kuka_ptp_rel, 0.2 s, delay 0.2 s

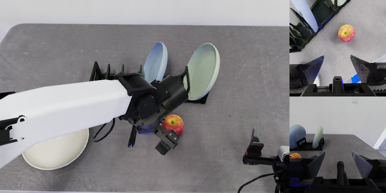R joints 9 1 1 -9 14 0, 239 -311 144, 98 -12 -17, -11 -99 3, 85. L joints -54 108 84 -52 -16 -11, 272 -3 98, 32 -4 -95, -64 -75 -19, 85. Camera -21 0 622, 61 1 -79, 2 -100 0

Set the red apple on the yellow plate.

L: PTP_REL {A1 0.38, A2 1.76, A3 2.34, A4 0.52, A5 1.82, A6 0.31}
L: GRIP(85.4)
